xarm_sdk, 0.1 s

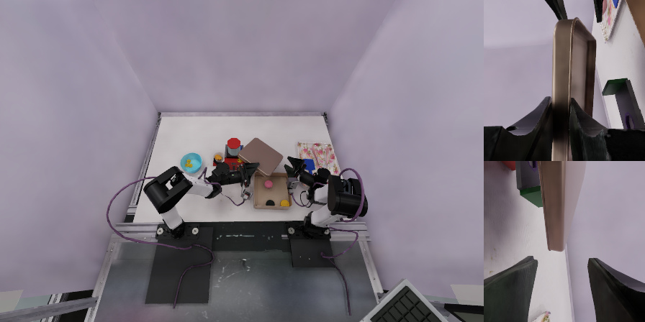R 312 -226 121, 59 80 -8, 29 -12 95, 48. L 265 -64 166, 21 -97 -9, 5 10 -99, 16. Camera -164 14 945, 51 -1 -86, 0 -100 1
right.set_servo_cartesian([312.3, -226.0, 121.3, 94.8, -17.8, 142.3])
right.set_gripper_position(474)
left.set_servo_cartesian([264.8, -64.1, 166.4, -95.1, 3.9, -168.3])
left.set_gripper_position(160)

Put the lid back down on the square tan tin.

right.set_servo_cartesian([314.3, -214.6, 119.6, 94.8, -18.5, 142.0])
right.set_gripper_position(483)
left.set_servo_cartesian([265.0, -64.4, 166.4, -95.1, 3.9, -168.2])
left.set_gripper_position(0)
